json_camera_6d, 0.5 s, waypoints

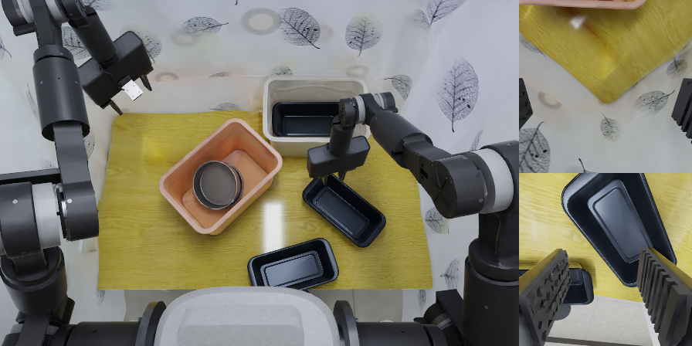R 198 12 1016, 7 49 87, 97 -25 6, 41. L -289 -172 853, 1 34 94, -70 67 -24, 80. Camera 1182, -2 -34 -94
{"right": {"position": [0.198, 0.012, 1.016], "rotation": [-0.246, -0.838, 0.488, 0.967, -0.249, 0.060], "gripper": 0.041}, "left": {"position": [-0.289, -0.172, 0.853], "rotation": [0.711, 0.657, -0.251, -0.703, 0.671, -0.236], "gripper": 0.080}}

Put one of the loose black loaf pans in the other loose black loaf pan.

{"right": {"position": [0.195, 0.106, 1.086], "rotation": [-0.707, -0.519, 0.480, 0.673, -0.703, 0.231], "gripper": 0.040}, "left": {"position": [-0.289, -0.172, 0.853], "rotation": [0.710, 0.658, -0.251, -0.704, 0.669, -0.236], "gripper": 0.080}}
